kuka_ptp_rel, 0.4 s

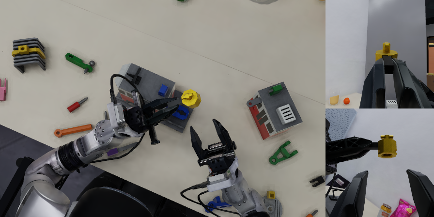R joints -32 -55 55 2 14 -63 -23, 268 -61 241, 44 68 59, 57 -72 40, 45. L joints -19 29 -28 -24 -41 -20 -11, 277 13 280, 49 -62 61, -81 -59 4, 10. Camera 105 -42 946, 23 10 -97, 40 -92 0

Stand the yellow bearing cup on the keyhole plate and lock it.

R: PTP_REL {A1 -0.31, A2 1.19, A3 -1.58, A4 -1.17, A5 0.83, A6 2.69, A7 1.67}
R: GRIP(45.3)
L: PTP_REL {A1 -0.05, A2 0.12, A3 -0.08, A4 -0.02, A5 -0.06, A6 -0.11, A7 0.05}
L: GRIP(0.0)
